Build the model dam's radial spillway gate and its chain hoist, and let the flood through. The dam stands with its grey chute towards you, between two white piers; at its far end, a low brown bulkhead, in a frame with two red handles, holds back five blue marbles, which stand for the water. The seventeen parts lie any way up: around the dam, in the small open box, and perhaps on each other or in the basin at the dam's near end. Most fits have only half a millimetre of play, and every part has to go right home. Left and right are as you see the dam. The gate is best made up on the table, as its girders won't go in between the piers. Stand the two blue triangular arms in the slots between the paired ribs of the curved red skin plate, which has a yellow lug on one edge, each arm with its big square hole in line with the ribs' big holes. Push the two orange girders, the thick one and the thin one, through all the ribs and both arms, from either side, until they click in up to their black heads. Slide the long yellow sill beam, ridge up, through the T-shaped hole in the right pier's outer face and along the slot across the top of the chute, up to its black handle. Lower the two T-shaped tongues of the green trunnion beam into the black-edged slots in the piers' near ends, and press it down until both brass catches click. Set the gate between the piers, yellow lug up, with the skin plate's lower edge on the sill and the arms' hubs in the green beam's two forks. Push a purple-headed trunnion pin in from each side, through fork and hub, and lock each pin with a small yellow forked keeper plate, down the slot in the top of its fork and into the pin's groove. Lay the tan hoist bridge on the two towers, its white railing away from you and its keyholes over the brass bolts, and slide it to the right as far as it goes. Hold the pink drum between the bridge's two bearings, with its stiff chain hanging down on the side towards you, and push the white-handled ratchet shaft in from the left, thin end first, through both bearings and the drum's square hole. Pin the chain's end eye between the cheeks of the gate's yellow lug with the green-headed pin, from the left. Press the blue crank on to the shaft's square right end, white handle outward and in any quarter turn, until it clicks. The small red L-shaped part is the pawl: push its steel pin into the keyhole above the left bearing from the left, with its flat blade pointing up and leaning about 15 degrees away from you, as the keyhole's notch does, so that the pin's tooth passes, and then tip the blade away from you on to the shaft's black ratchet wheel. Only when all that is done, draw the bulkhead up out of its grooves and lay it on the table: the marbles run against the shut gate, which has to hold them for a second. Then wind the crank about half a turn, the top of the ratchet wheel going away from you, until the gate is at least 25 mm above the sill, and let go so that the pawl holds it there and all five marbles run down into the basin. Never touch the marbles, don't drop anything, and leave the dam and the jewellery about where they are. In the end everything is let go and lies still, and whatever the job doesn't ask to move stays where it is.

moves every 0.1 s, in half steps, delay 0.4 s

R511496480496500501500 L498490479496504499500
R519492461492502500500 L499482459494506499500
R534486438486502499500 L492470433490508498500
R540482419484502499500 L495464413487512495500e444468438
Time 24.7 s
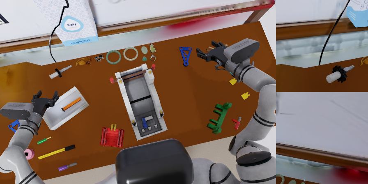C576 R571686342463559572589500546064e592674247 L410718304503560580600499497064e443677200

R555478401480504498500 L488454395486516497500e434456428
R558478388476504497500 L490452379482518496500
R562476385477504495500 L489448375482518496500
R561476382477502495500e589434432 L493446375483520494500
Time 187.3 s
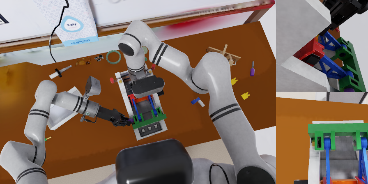C576 R508705301506598482405500468020e548625291 L497712273583550476523429433020e426658241

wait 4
R500502500498500500490
R500504502496500499490
R500504500496500499514
R500502500498500500509
R498500500500500500507
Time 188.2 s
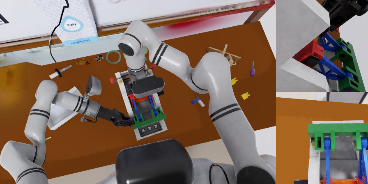C576 R508705302506598482405500468020e548625291 L498712273583550476523429433024e426658241

hold
hold
hold
hold
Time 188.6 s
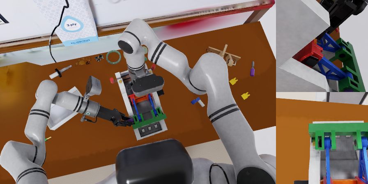C576 R508705302507598481405500468029e547625290 L498712273583550476523429433024e426658241

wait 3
R500482502 L483492504
R501466506 L465482509
R521460515 L453480508
R541462517504502499500 L448484503
R569468521507506497500 L453492498
R587472525506506499500 L464496496
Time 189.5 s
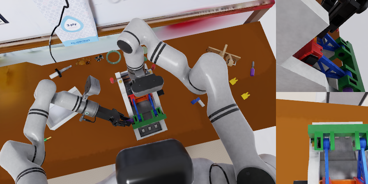C576 R507704301507598481405500467029e546625290 L497712273583550476523429433024e426658242

R608474530509506498500 L482498496
R616476532511508496500 L494500499
R626484534513510497500
R630490535515512497500
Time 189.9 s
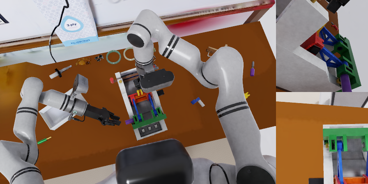C576 R516696305507598483405501468029e557621294 L486709273583550476523429433024e422654242

R632498535517514496500e614506476
R631504537519514496500e608506466
R632510535522514495500
R632512535523516497500
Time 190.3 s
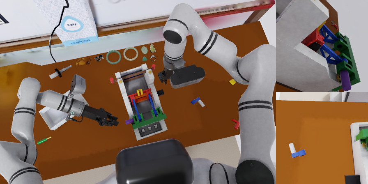C576 R539692311508599491404505473029e579621294 L484709273583550476523429433024e422653242

R630518535523516497500
R632522533523516497500
R628526532525516497500
R630528533525518497500
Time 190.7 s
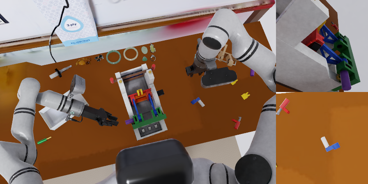C576 R564694318509599505402510482029e601622287 L484709273583550476523429433024e422653242

R628534530525516499500e561524411
R627536530527516500500e551532409
R622544525526518502500
R616546523526516504500
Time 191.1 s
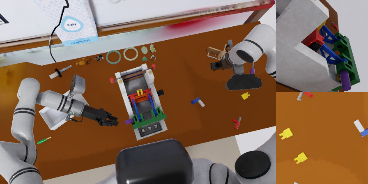C576 R589698326511597522401512494029e618623273 L484709273583550476523429433024e422654242

R610548522526516504500
R602548522526516504500
R586544519523514505500
R577542515520512504500
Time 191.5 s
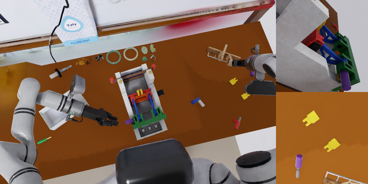C576 R614705333513591540401511507029e628628255 L484709273583550476523429433024e422654242

R561538513518508504500
R548534513515508505500
R533528509513508507500
R523524507511506505500e488528489
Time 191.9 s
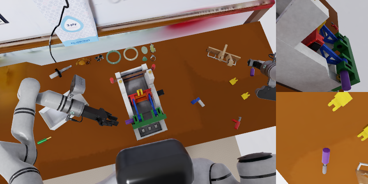C576 R634714339515583554402506518029e630636243 L484709273583550476523429433024e422654242

R510514502506502501500
R500508498
hold
hold
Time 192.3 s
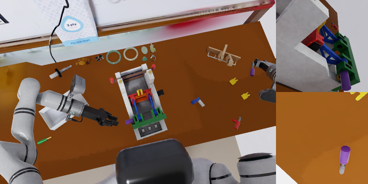C576 R643720341516578561403502523029e628641240 L484709273583550476523429433024e422654242

R497514487
R493528474
R489546459
R486554454
R488556462
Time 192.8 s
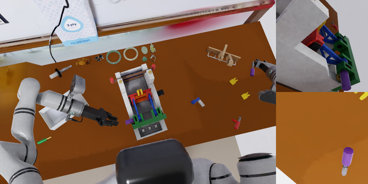C576 R644722341516576563403500524029e627644239 L484709273583550476523429433024e422654242

R492552474
R497536495
R500528508
R499514514
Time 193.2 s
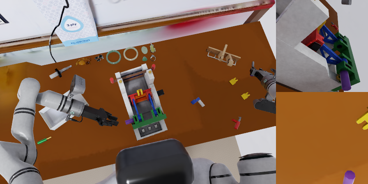C576 R642730334516576563403501524029e625648234 L484709273583550476523429433024e422654242

R498510508
R500506502500500502472
R498502500500500502472
R500500498500500500484
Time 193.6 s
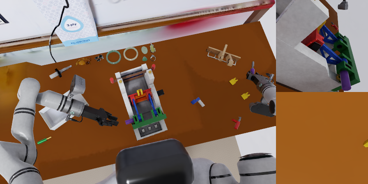C576 R642737333516576563403501524029e623652234 L484709273583550476523429433024e422654242

R502500500500500500485
R500500500500500500485
R500500500500500500485
hold
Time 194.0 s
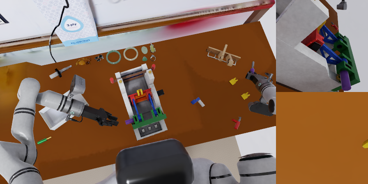C576 R641738334515576563403500524016e623652235 L484709273583550476523429433024e422654242

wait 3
R500484498
R498468498
R476462489499478494490
R448470476498458489490
R432474465500448490490
